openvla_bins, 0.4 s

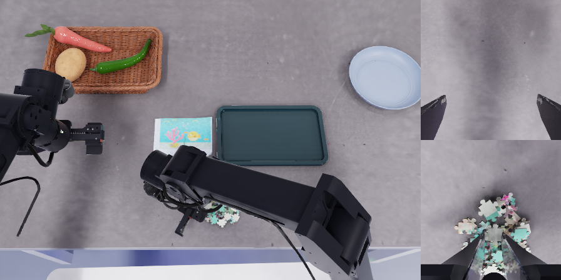R -12 138 831, 13 32 94, 48 -85 23, 16. L -285 11 769, -2 19 98, 100 -1 2, 87. Camera 848, 1 -41 -91

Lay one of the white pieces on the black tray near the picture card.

150 89 145 123 133 162 44 128 128 128 128 128 128 255
